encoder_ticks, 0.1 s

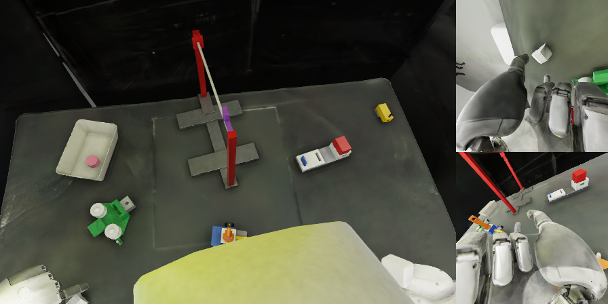R joints 73 -88 -47 123 87 16 -21, 248 -198 110, 94 33 5, 29 -90 31, 27, tips -50 -77 198, -45 -112 197, -27 -77 97, -7 -79 92, 11 -86 82. L joints 13 -104 30 105 -133 -34 29, 209 393 62, -2 0 -100, 65 -76 -1, 58, tips -55 60 198, -54 129 198, -27 78 98, -5 80 93, 13 86 84. Camera 171 32 800, 41 -7 -91, -17 -99 0
2880,1041,1519,3452,3043,2230,1804,27,-50,-77,198,-45,-112,197,-27,-77,97,-7,-79,92,11,-86,82,2191,869,2394,3241,530,1661,2381,58,-55,60,198,-54,129,198,-27,78,98,-5,80,93,13,86,84

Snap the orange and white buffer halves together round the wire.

2861,1013,1500,3465,3156,2228,1787,30,-50,-77,198,-45,-111,197,-27,-77,97,-7,-79,92,11,-86,81,2191,869,2394,3241,530,1661,2381,60,-55,60,198,-54,128,198,-27,78,98,-5,79,94,13,86,84
